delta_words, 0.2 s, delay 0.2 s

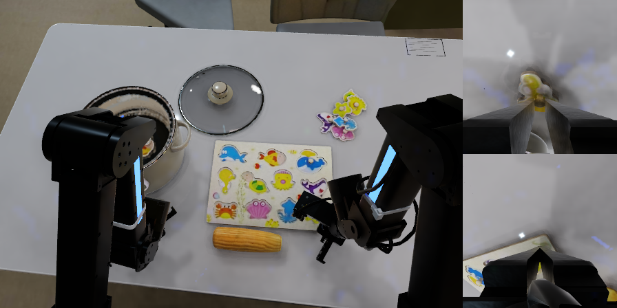R 173 827 241, -10 95 29, -55 19 -82, 0. L -253 828 231, -29 88 39, -79 2 -62, 11. Camera 850, -5 89 46, 100 6 0

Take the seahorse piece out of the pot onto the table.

R right 4 down 5 near 13 tipnear 3 tipright 1 L left 4 down 4 near 2 ccw 1 tipleft 1 close 11
